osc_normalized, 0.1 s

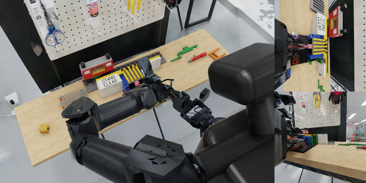R 431 -65 171, 96 27 -7, -7 -1 -100, 15. L 480 31 178, 62 0 -78, 0 -100 0, 9. Camera -75 335 1080, 50 -26 -83, -45 -89 0

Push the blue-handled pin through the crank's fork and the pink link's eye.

[0.000, 0.000, 0.000, 0.000, 0.000, 0.000, 1.00, 0.000, 0.000, 0.000, 0.000, 0.000, 0.000, 1.00]
